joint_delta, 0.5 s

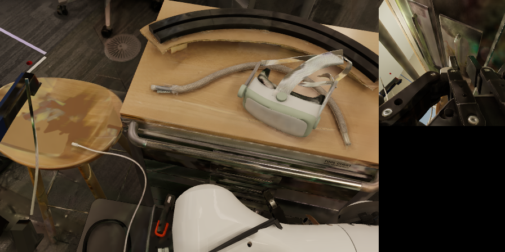R joints -72 96 4 -89 61 63 66, 318 -123 -201, 59 58 55, 60 14 -79, 18. Camera -102 14 794, 51 11 -85, 21 -98 0

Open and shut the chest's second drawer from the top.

R500492501489493508495500
